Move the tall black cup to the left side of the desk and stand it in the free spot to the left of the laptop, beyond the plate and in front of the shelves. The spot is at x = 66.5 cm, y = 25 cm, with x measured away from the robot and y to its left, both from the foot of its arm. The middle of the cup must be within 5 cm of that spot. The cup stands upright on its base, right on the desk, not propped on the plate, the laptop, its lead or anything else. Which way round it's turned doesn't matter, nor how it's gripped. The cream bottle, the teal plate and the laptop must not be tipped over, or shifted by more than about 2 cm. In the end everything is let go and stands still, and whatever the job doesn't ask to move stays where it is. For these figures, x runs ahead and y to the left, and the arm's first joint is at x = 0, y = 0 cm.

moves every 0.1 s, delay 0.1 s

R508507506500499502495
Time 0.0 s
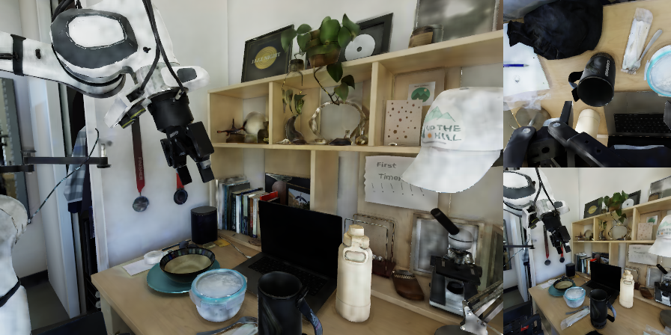C507 R475525367531595501437520575089e349476312

R516513513500498504495
R529525523499496507488
R541533532499495509493
R551543540499493512484
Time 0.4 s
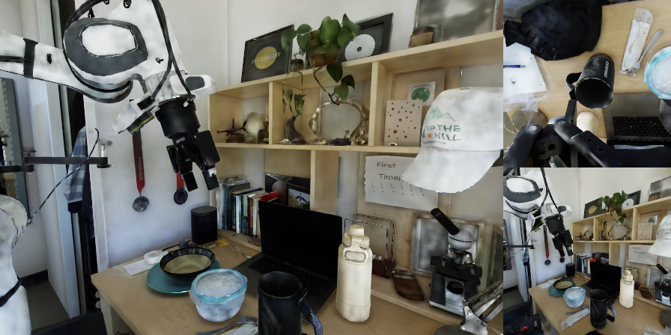C507 R479531371528596501435518574075e356471315

R558549545499493514490
R561557545499492516481
R561563544499492516490
R555566538498492515489
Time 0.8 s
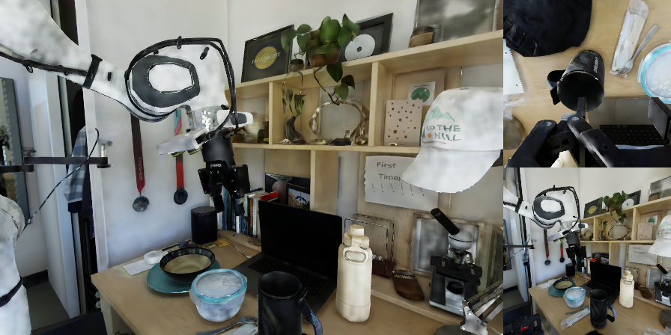C507 R492548382514599502428509569056e377461326

R549568533498492514500
R538561525499494511500
R530553518499495508500
R521538512500496504500
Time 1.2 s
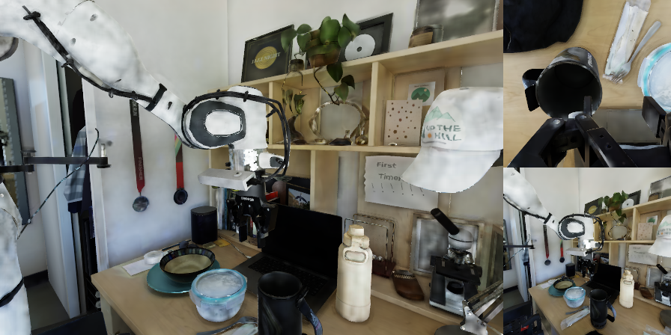C507 R502568389501600499424501565054e399458341

R515525508501497502500
R510511507
R507501505
R506496505
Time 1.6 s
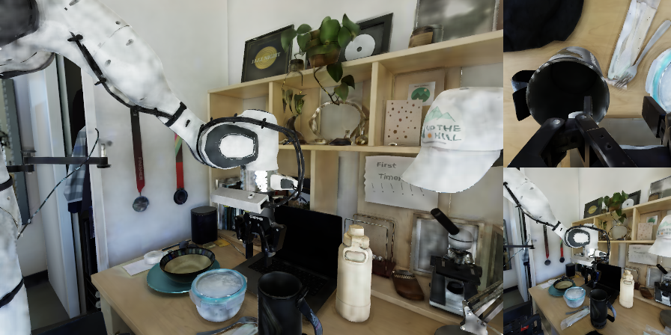C507 R504576390499600498423500563054e406459347

R506494505
R505495505
R505495505
R504496504
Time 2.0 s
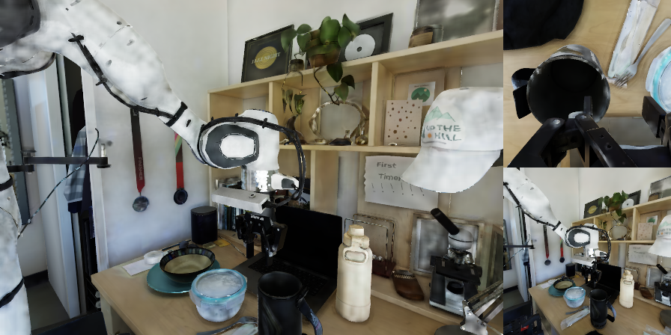C507 R505575391499600499422500563054e406459347

R503498502
hold
hold
R501510501
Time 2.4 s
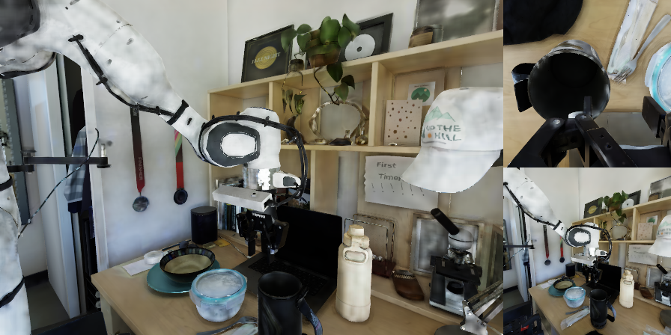C507 R505575391500600500422499563054e407459347

R503520501
R503533501
R502543500
R500544499
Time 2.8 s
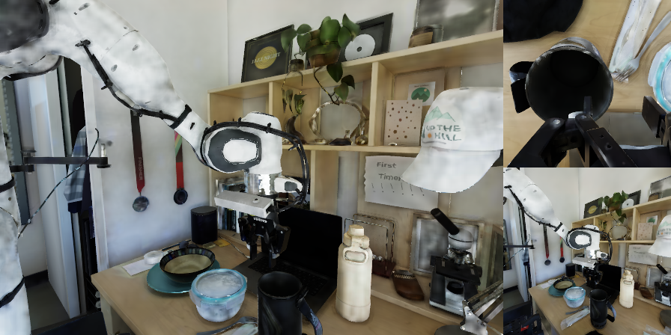C507 R507580392500600501422500563054e409460349

R498541498
R497531498
R496523498
R496513498500500500460
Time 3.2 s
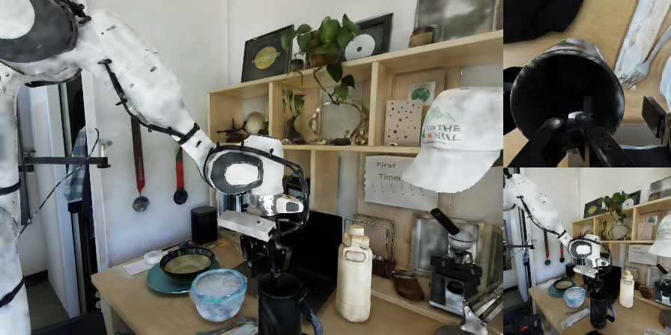C507 R508591392500600500422500563054e414462354

R495507498500500500460
R495503499501500500460
R495502499501500500460
R495502499501500500467
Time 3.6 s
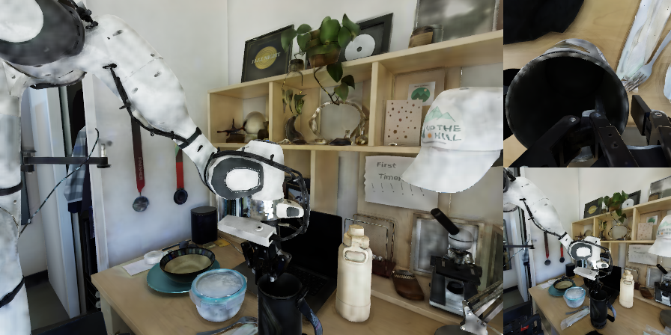C507 R508592392500600500422500563024e415462355

R495502498500500500476
R495501498500500500485
R495501498500500500490
R495501498500500500490
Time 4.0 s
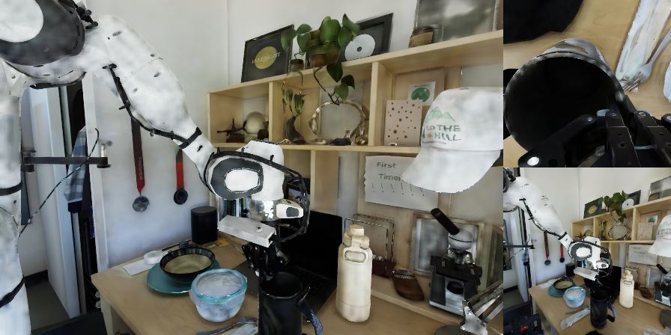C507 R508592392500600500422500563010e415462355

R495501498500500500490
R496501498
R496501498
R497501498
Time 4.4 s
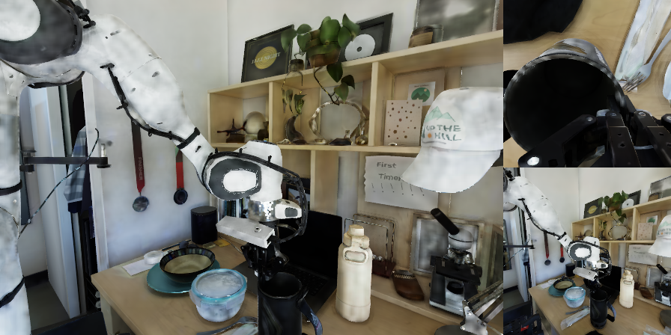C507 R507593392500600501422500563010e415462354

R498501499
R498491499
R499482499
R499466499
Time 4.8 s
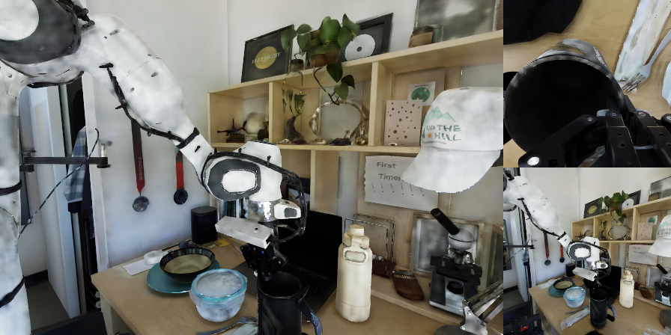C507 R507592392500600501422500562009e414462353

R499452499
R502436500
R505424501
R507424501
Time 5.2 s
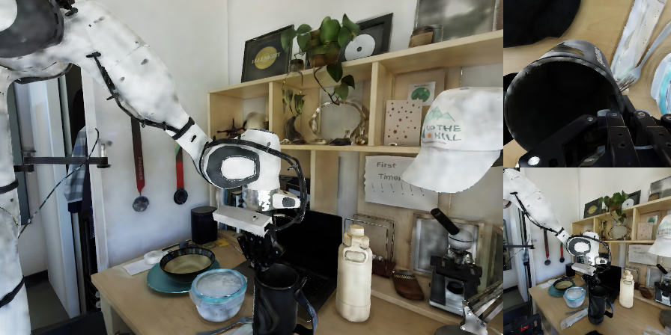C507 R504582391498600501421498561009e409460349

R508429501
R508449500
R508467500499502499491
R508481500498502499491
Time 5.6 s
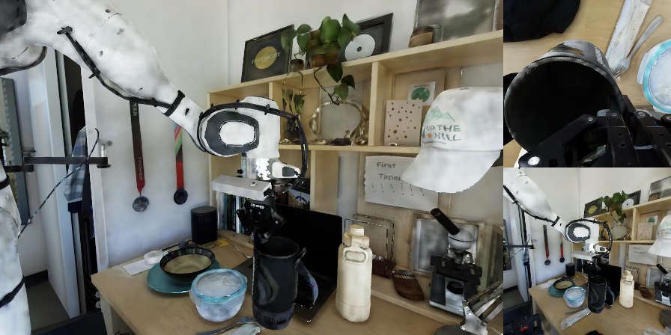C507 R504567392499600502421498561009e403458344

R509487500498502499491
R509488500498502499491
R509487500498502499491
R509488500
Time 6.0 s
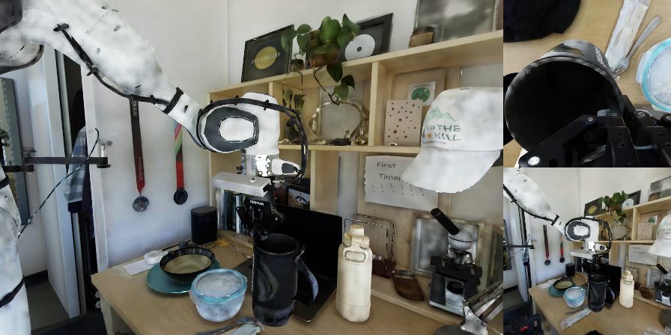C507 R505566392499600501421499562009e403458344

R508491501
R505496501
R503500500
R501503500
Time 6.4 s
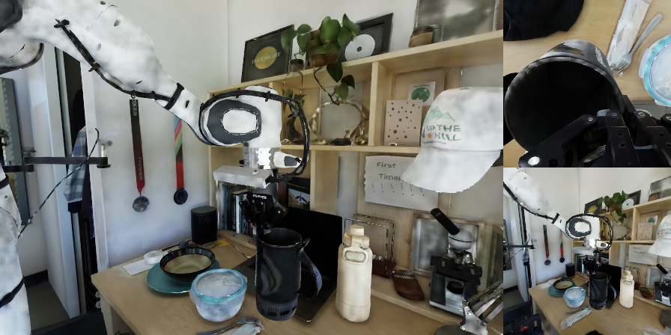C507 R506563392500600501422500563009e403458344

R501503500
R500502500
R500501501
hold
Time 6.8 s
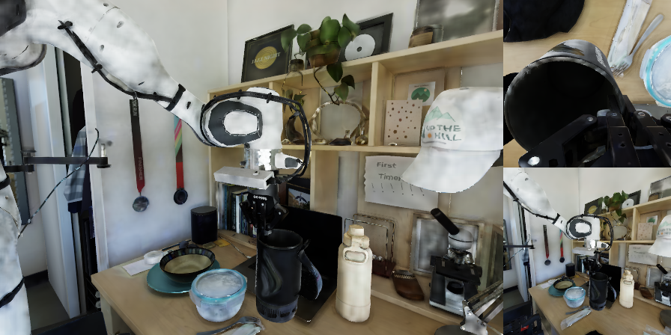C507 R506564392499600500422500563009e403458345

R499498512
R497498524
R494497541
R492497555
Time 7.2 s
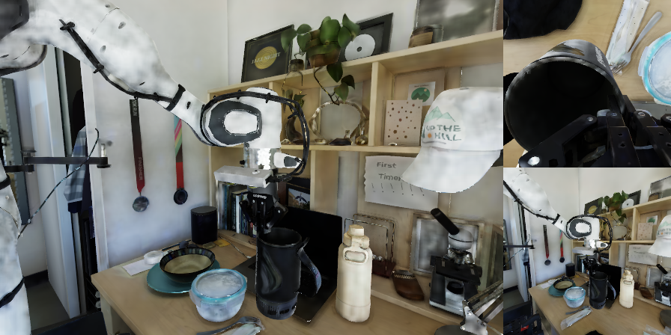C507 R506563396500600500422500562009e404459346

R488497569
R485497578
R482498582
R481498583
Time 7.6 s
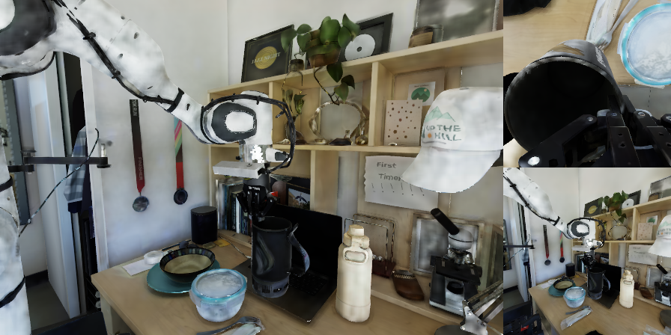C507 R502562416502600499421502562009e406460352

R479499582
R478499581
R477499581
R476500581
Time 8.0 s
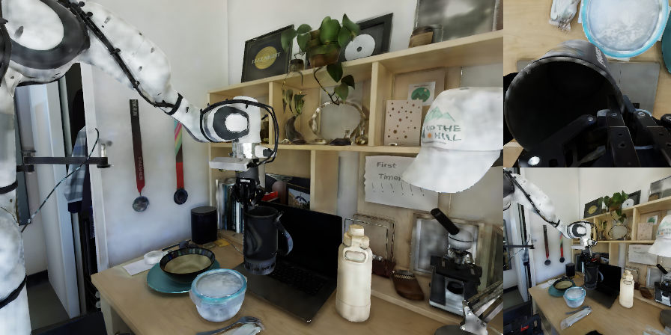C507 R496562437502600499421502562009e410462360

R474501581
R473502580
R471503580
R470504580
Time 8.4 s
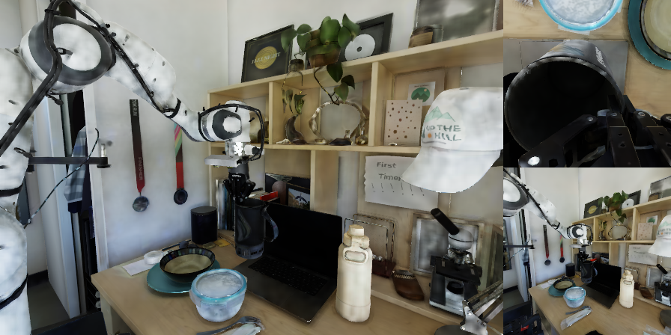C507 R487562463501600500422501562009e413466371

R469505579
R468507579
R467510578
R467514577
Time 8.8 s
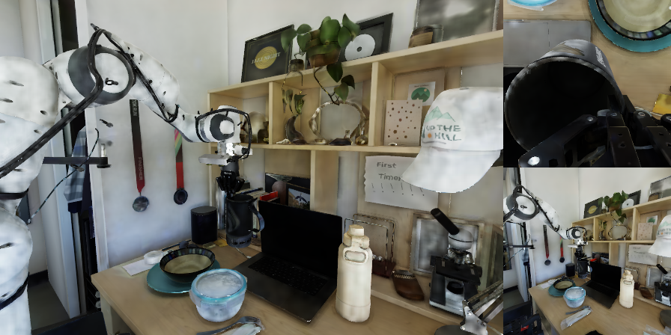C507 R476563485500600501422500562009e416473383

R469524572
R471534567
R480546549
R488554533
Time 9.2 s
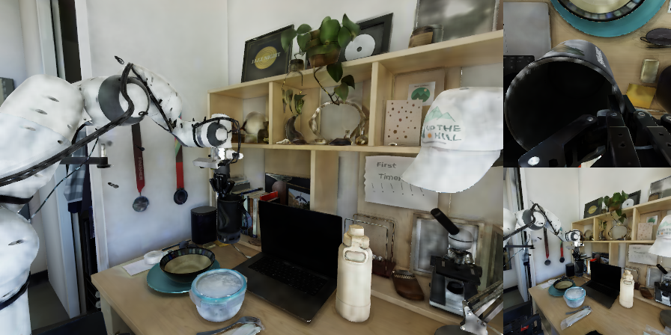C507 R466571503499600501422499563009e417483394

R496553519
R502548513
R502537509
R501529508
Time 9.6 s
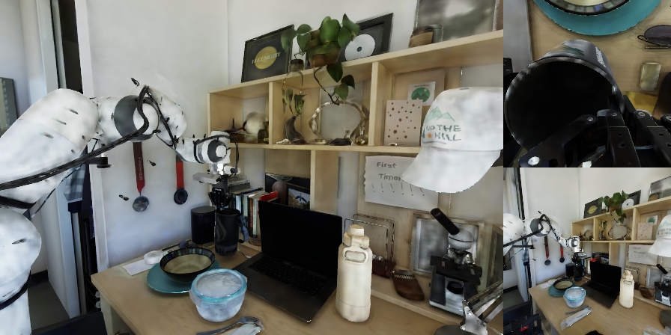C507 R465586506498600499422499563009e419490400

R501519506
R500513505
R500507504
R500504503
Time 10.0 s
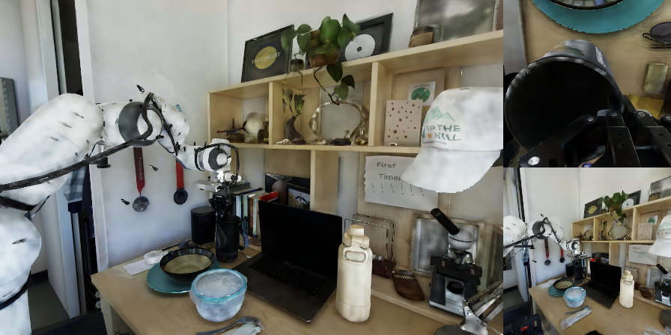C507 R465592507498600499422499563009e420492402

R500504503
R500504503
R500504503
R500504503
R499503502
R498503500
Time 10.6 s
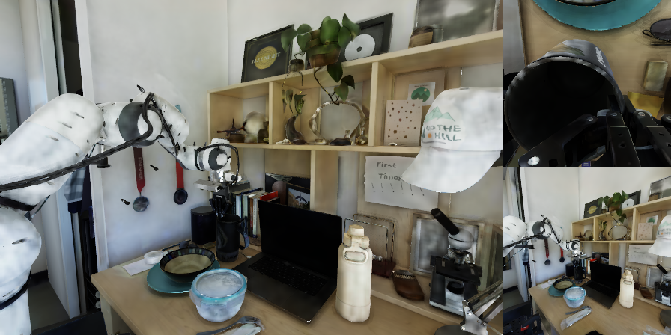C507 R466592508499600500422499563009e420492402

R498503499
R499503498
R499502498
R500502497
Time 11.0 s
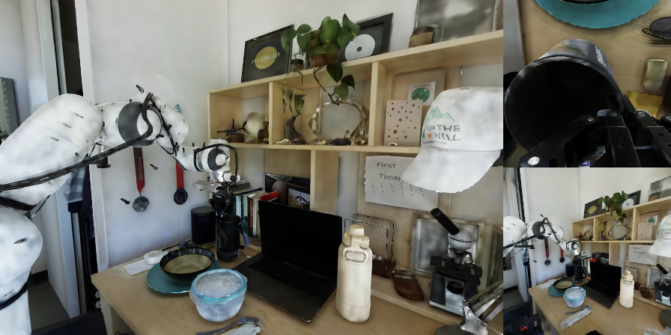C507 R465592509500600500422500562009e419492403

R500502497500500500540
R500502497500500500540
R500501496500500501540
R499498497499500501531
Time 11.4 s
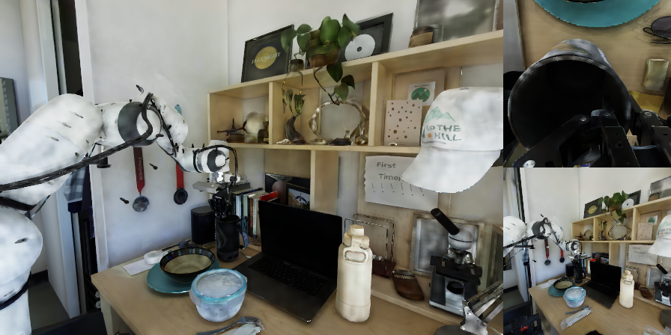C507 R465594508500600500422500563027e419492403

R499495499500500501523
R498495500500500501514
R498495500500500501506
R498496500
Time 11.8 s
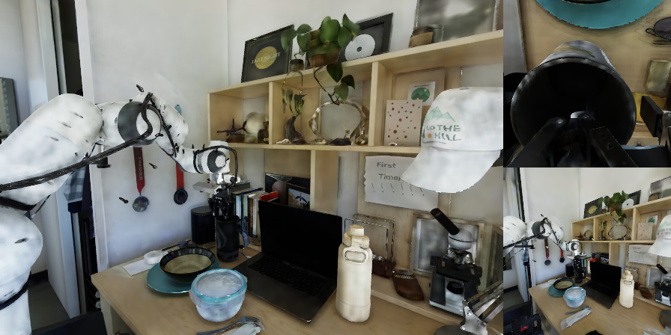C507 R466593508501600500422500563050e419492402

R498497499
R498499499
R497500499
R497500499
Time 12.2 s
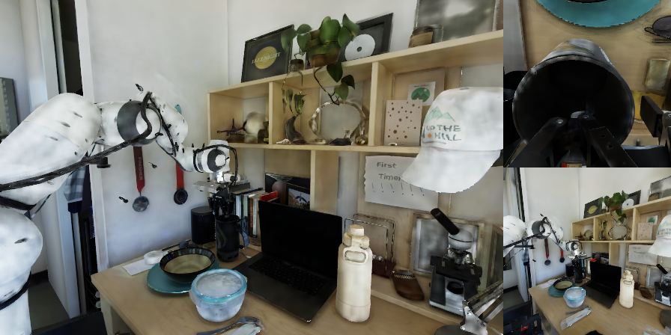C507 R466592508501600501422500563050e419492402

R498500499
hold
R499488500
R499475501
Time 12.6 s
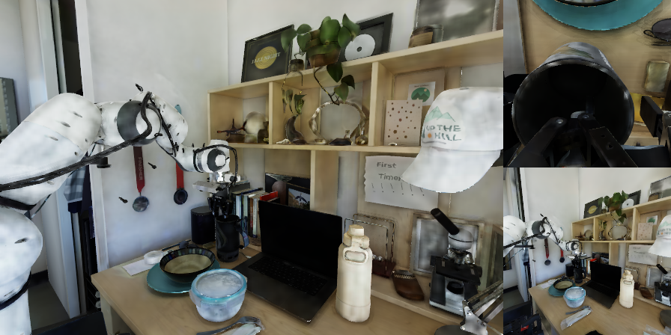C507 R465592508500600500422500563050e419491402

R498457499
R497443499
R493444496
R491450494
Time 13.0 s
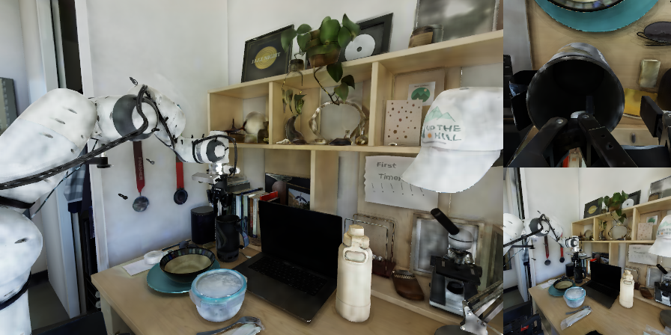C507 R464579507500600500422500563050e417488399

R493470495
R496487497
R498500499
R499506499
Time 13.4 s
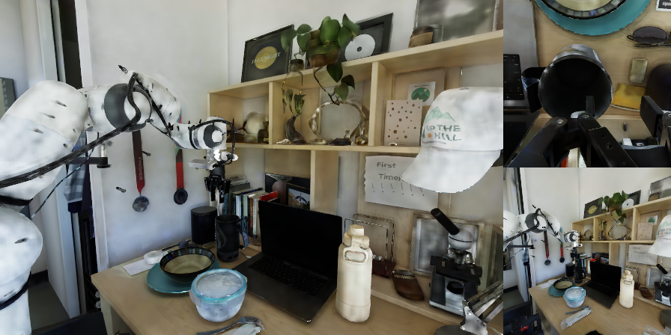C507 R462570506499600500422499562050e416484396

R500506500
R500504501
R501502503
R501501503
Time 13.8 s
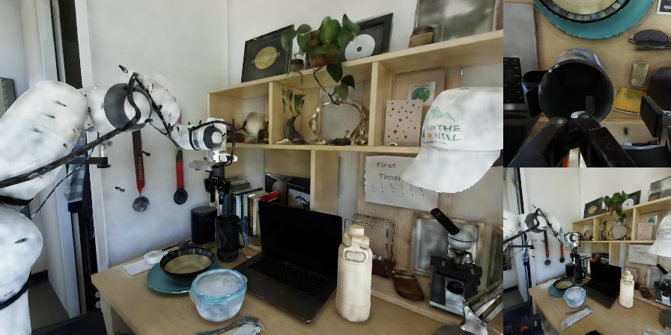C507 R462571505499600499422500562050e416484396

R501501503
R501501503
R502501503
R501501503
R501501502
R501501501
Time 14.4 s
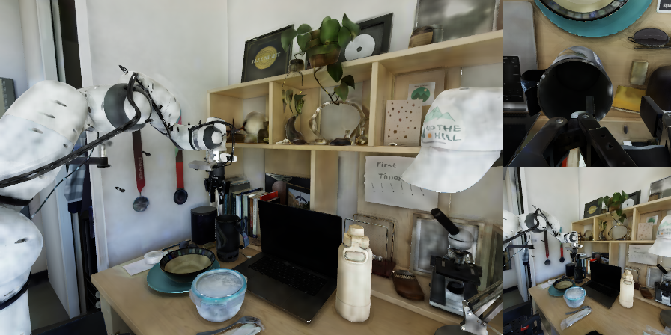C507 R462571505499600500422499563050e416484396

hold
hold
hold
hold
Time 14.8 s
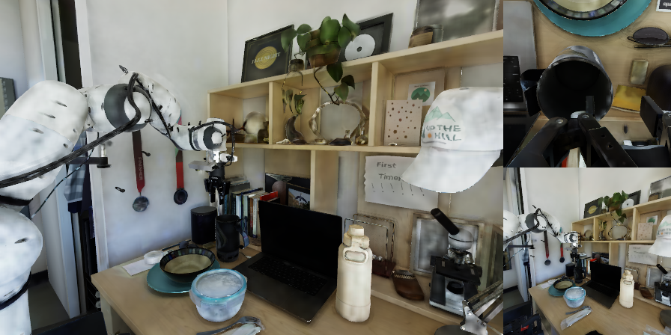C507 R462571506499600500422499563050e416484396

hold
hold
hold
hold
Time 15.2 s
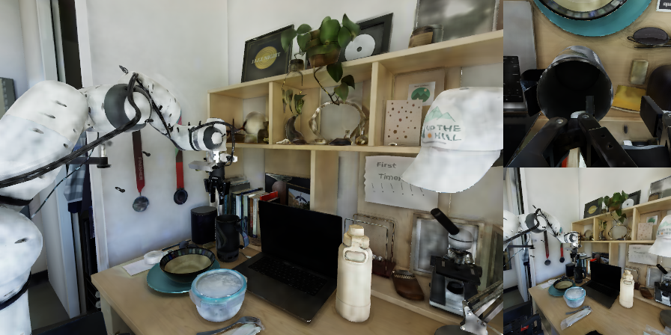C507 R462571506499600500422499563050e416484396

hold
hold
hold
hold
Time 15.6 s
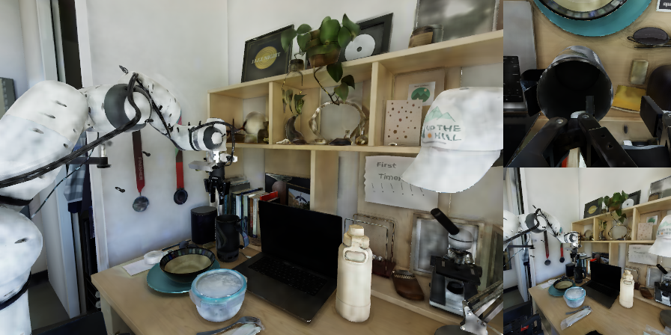C507 R462571506499600500422499563050e416484396

done
